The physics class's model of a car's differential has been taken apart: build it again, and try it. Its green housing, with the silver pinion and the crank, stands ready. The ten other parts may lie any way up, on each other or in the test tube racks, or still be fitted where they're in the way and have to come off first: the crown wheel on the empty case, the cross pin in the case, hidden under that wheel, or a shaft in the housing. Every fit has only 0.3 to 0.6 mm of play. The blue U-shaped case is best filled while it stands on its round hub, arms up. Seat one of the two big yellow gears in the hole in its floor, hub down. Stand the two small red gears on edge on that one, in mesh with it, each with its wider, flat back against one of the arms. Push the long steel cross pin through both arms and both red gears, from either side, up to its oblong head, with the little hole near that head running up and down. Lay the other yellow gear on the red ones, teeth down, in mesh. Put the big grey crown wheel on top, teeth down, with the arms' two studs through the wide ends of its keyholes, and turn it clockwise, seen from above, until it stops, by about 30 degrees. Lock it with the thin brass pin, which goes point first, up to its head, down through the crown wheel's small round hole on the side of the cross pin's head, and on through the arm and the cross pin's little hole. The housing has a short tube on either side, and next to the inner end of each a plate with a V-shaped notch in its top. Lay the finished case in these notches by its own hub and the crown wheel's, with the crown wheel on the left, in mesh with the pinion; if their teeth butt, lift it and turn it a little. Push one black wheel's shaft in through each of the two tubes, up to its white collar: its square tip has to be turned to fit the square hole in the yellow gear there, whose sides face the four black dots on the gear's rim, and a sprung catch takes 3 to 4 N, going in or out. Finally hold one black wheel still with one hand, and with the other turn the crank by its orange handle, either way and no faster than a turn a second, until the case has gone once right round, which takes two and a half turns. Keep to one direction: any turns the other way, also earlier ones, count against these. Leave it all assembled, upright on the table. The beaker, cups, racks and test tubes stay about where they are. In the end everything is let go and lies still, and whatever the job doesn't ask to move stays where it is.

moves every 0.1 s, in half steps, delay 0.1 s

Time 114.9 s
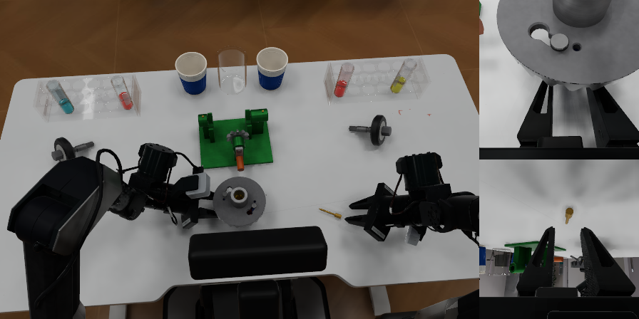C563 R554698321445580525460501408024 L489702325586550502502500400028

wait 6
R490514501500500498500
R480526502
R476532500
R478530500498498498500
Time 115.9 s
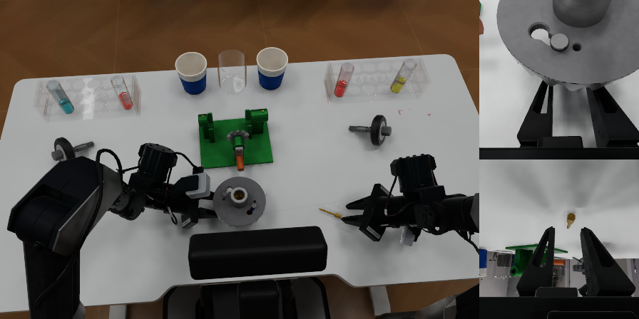C563 R553701322446580526459501409024 L489702325586550502502500400028

R484524501
R486516499
R492508499
R496502500
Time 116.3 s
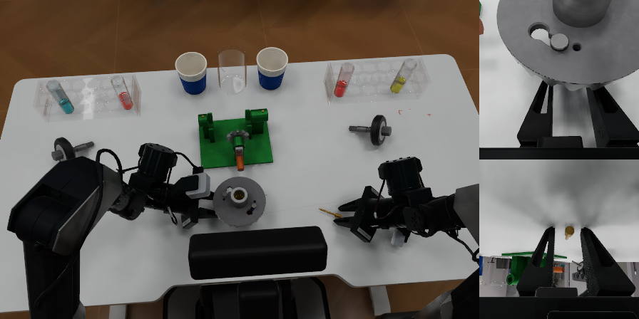C563 R550706322446580525459501409024 L489702325586550502502500400028

hold
hold
R498498498500498498500
R498496498498496496500
R496496498
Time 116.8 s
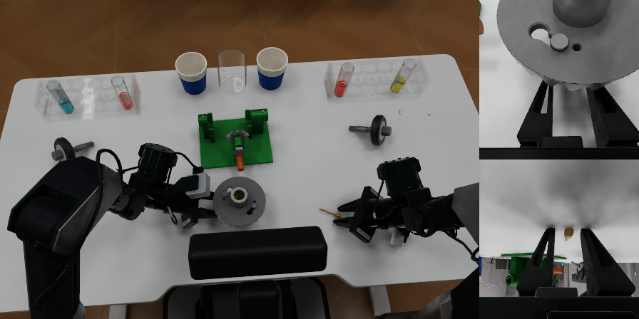C563 R550706322447581524459500409024 L489702325586550502502500400028

hold
hold
hold
R500498500502500500475
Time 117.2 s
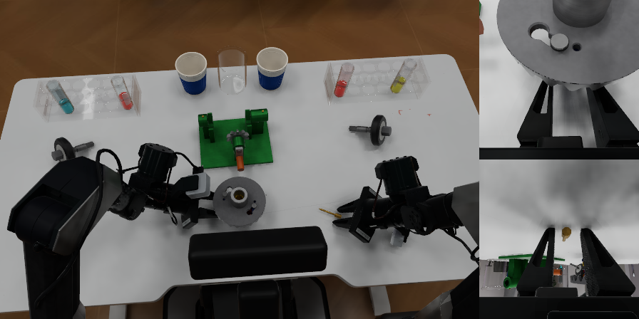C563 R550706322447582523460500408024 L489702325586550502502500400028

R500498500502500500475
R500500500500500500489
R500500500500500500493
R500500500500500500493
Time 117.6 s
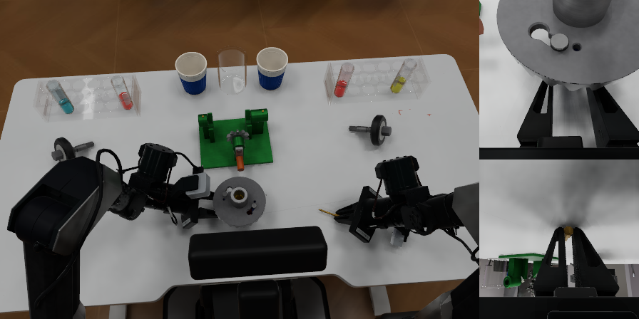C563 R550705322447582523460500408007 L489702325586550502502500400028

R500500500500500500493
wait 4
R500480500
R500460500
R489456509514480499493
R481464515524462496493
R471466516533442494493
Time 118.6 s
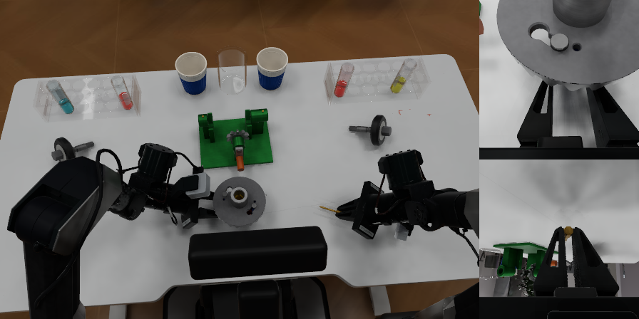C563 R549699322447581523469507405007 L489702325586550502502500400028

R463462517543426493493
R456460519549422494493
R455460515549420494493
R455460513550420496493
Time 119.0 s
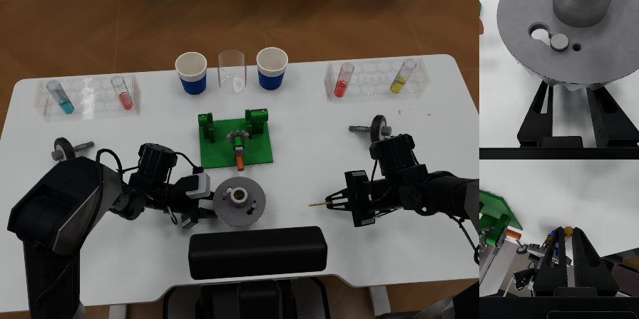C563 R542692325440578518523538410007 L489702325586550502502500400028

R455460511552420498493
R455464509554420498493
R453466506554420498493
R454468504554422500493
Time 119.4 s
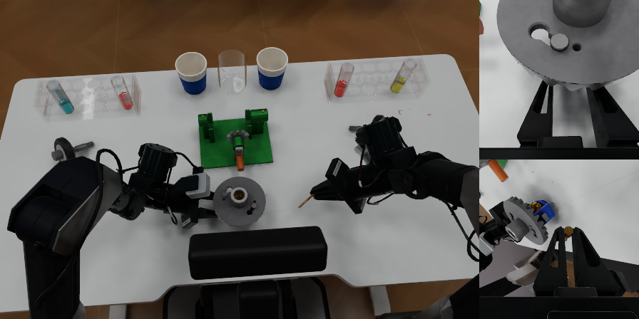C563 R533684327434574511566564461007 L489702325586550502502500400028

R454470504554422502493
R454472502554422504493
R454476500556422506493
R452480500556424508493
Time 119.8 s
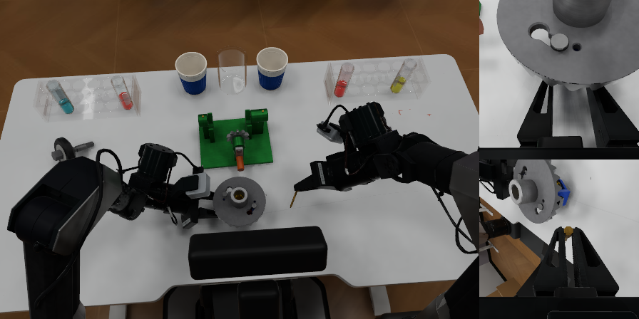C563 R524678327430571502568566532007 L489702325586550502502500400028

R452482498556424508493
R452486496555424512493
R452488496555424514493
R454492494555428516493
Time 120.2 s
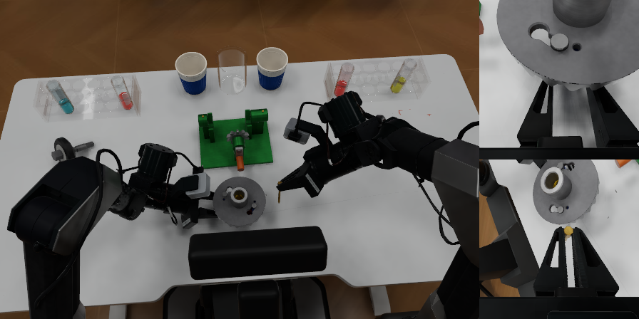C563 R515675326427568490528542586007 L489702325586550502502500400028

R452494494555432518493
R460498493545444515493
R468502494535454513493
R482512497519472508493
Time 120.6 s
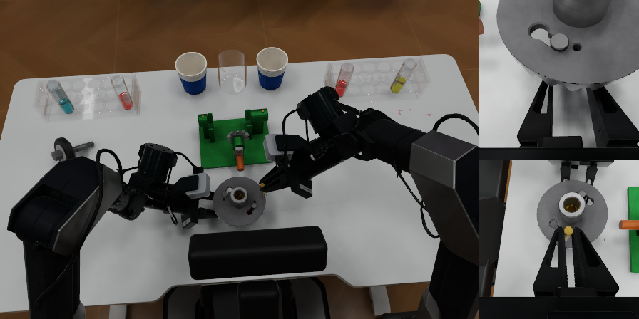C563 R506673325426565481481506598007 L489702325586550502502500400028

R490520497508488505493
R496516500502494502493
R498508498
hold
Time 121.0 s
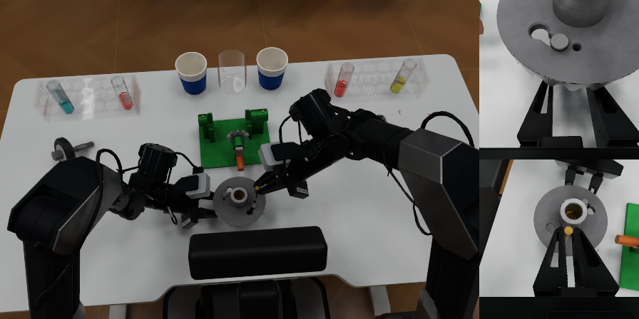C563 R505676324426564479472499596007 L489702325586550502502500400028

hold
hold
R498504500498500502493
R498508500496498504493
R498508500
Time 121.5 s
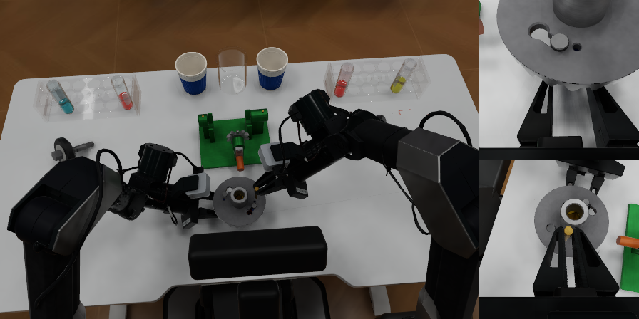C563 R504676324426563477471500596007 L489702325586550502502500400028

R500508502
R500504500
hold
hold
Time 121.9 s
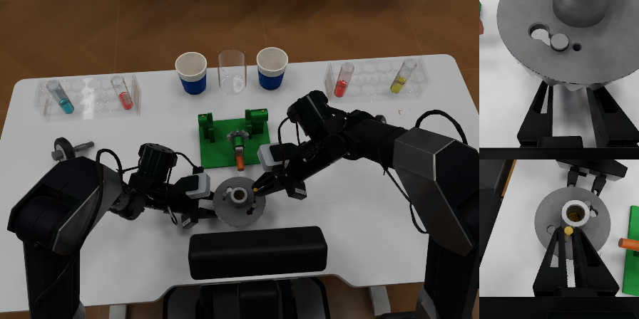C563 R504677324426562476470501595007 L489702325586550502502500400028

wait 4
R502504502
R502508502498500500493
R500508500
R500510500
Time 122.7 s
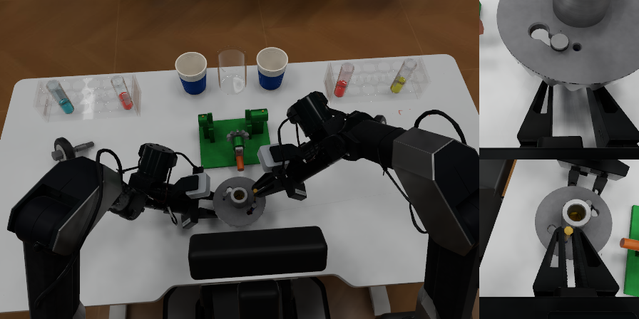C563 R504677324426562476470501595007 L489702325586550502502500400028

R500510500
R500510500
R500510500
R500508500
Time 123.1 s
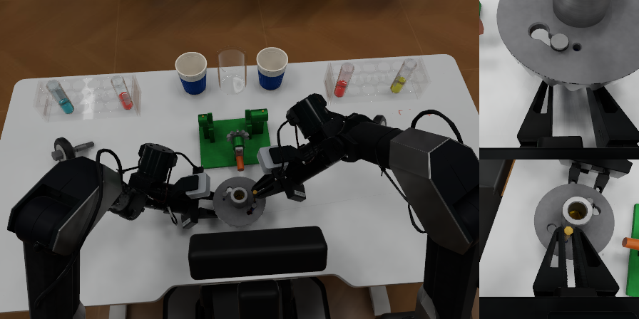C563 R504679324426562476470501595007 L489702325586550502502500400028

R502512500
R502516500
R500514500
R500514500
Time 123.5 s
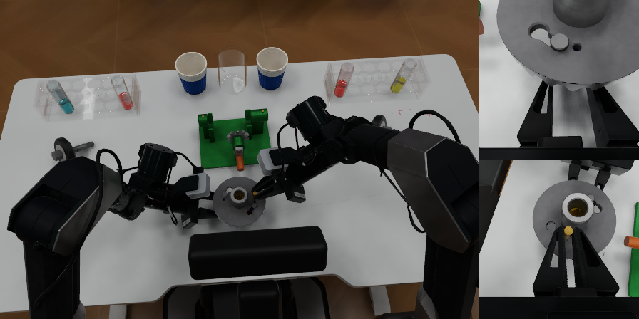C563 R504681324426562476470501595007 L489702325586550502502501400028

R500514500
R500512500
R500514500
R500514500
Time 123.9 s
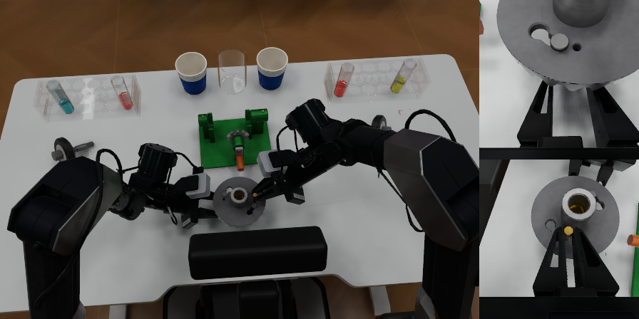C563 R504683324426562476470501595007 L489702325586550502502501400028

R500512500
R500512500
R500512500
R500514500
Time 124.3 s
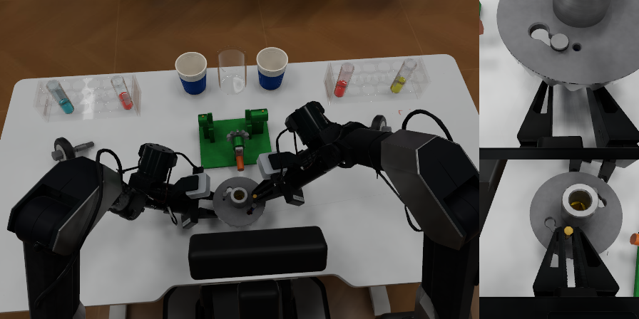C563 R504685324426562476470501595007 L489702325586550502502501400028

R500514500
R500514500
R500512500
R500512500
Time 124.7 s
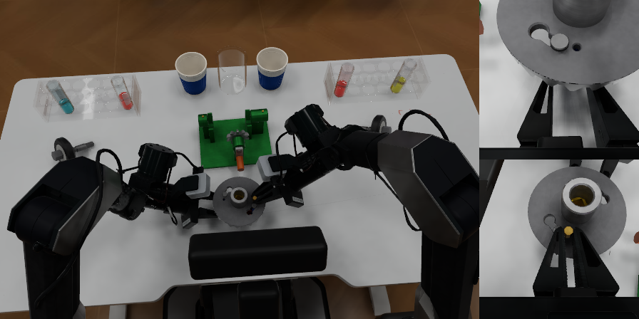C563 R504687324426562476470501595007 L489702325586550502502501400028

R500512500
R500510500
R500508500
R500504500
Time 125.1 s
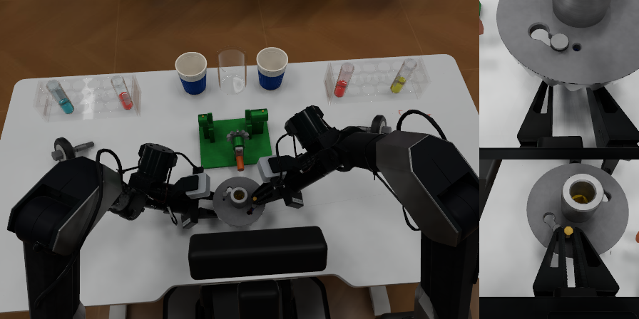C563 R504688324425562476470501595007 L489702325586550502502501400028

R500504500
R500504500
hold
hold
hold
